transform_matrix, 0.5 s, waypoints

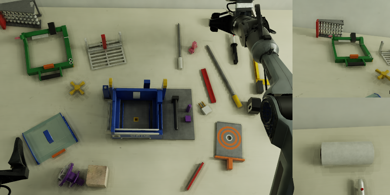R 615 -291 107, 72 -5 -70, -4 -100 4, 100. L 179 313 188, 98 7 -19, 9 -99 8, 100. Camera 3 2 849, 42 -3 -91, 0 -100 4
right matrix: 0.697 -0.036 0.717 0.615 0.000 -0.999 -0.051 -0.291 0.717 0.035 -0.696 0.107; gripper: 0.100
left matrix: 0.187 0.089 0.978 0.179 0.091 -0.993 0.073 0.313 0.978 0.075 -0.194 0.188; gripper: 0.100

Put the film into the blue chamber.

right matrix: 0.712 -0.058 0.700 0.632 -0.026 -0.998 -0.057 -0.295 0.701 0.023 -0.712 0.066
